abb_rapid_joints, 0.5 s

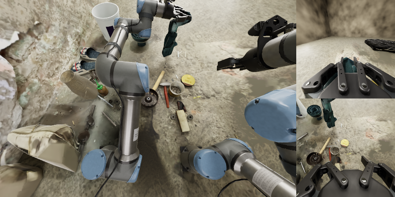R joints -72 -54 -113 -77 81 15, 376 -323 401, 45 -3 -89, -2 -100 2, 88. L joints -97 -148 -39 -39 17 43, 820 -234 356, 8 -97 -21, -100 -8 0, 37. Camera 77 14 769, 40 0 -92, 0 -100 0
T_ROB_R: MoveAbsJ [-72.4,-54.5,-113.1,-76.8,80.9,15.5], vmax, fine, tool0;
T_ROB_R: g_MoveTo 87.6;
T_ROB_L: MoveAbsJ [-97.0,-148.1,-38.6,-39.2,17.1,43.5], vmax, fine, tool0;
T_ROB_L: g_MoveTo 36.8;

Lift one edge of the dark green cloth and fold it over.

T_ROB_L: g_MoveTo 0.4;
